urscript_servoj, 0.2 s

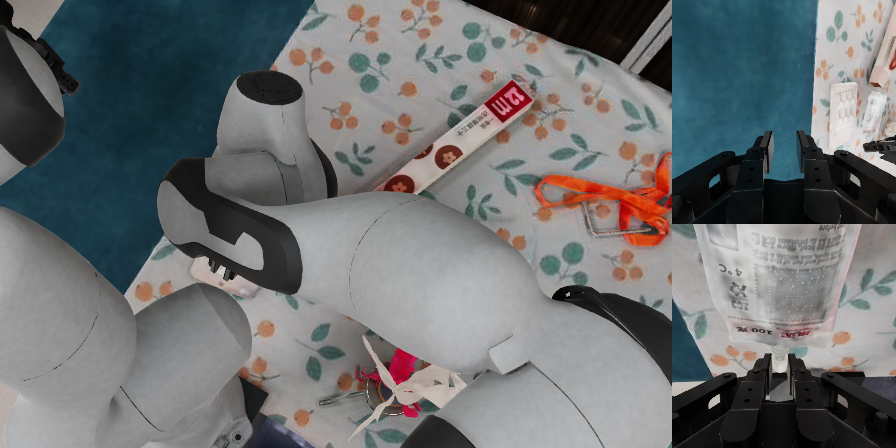R joints 48 29 17 -112 21 127 6, 178 297 84, -45 3 -89, -5 -100 -1, 14. L joints 66 16 -5 -118 -17 103 22, 276 609 155, 3 -58 -82, 4 -81 58, 22. Camera 55 52 1091, 24 13 -96, 49 -87 0
servoj([0.8356, 0.5059, 0.2983, -1.9585, 0.3747, 2.2238, 0.1072]) # right
rq_move(212) # right
servoj([1.1517, 0.2736, -0.0799, -2.0667, -0.2958, 1.7916, 0.3771]) # left
rq_move(188) # left

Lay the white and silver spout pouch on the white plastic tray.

servoj([0.8582, 0.6074, 0.2924, -1.8551, 0.3278, 2.1826, 0.0937]) # right
rq_move(255) # right
rq_move(189) # left
